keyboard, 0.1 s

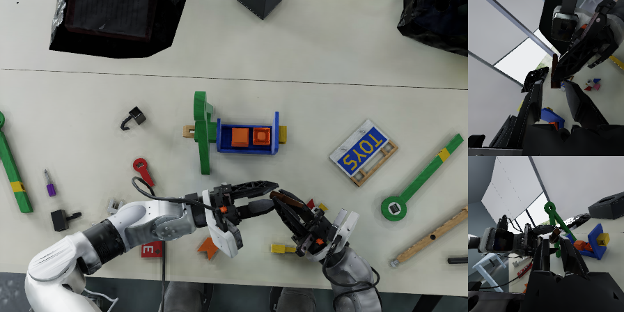R 75 705 101, -67 -25 70, 57 43 70, 13. L 63 704 104, 98 -3 22, 16 78 -60, 31. Camera 834, 0 97 24, 100 0 0

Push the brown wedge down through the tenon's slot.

R> x13 L> x1
